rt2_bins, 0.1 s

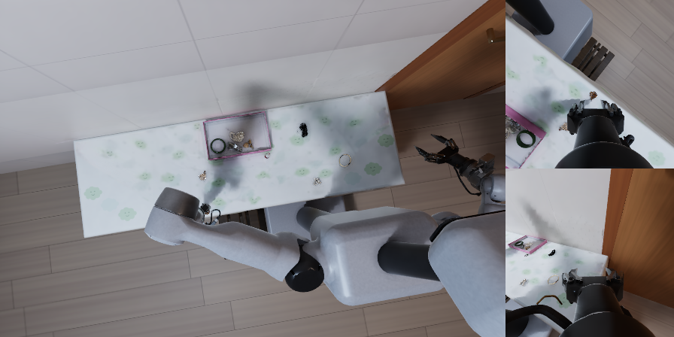R 288 -438 231, 71 33 -62, 40 -92 -3, 88. L 145 538 64, 1 1 -100, -62 79 1, 48. Camera 212 297 1284, 8 -2 -100, -17 -99 0

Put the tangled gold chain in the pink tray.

0 128 128 128 128 128 128 0 128 128 128 128 128 128 117
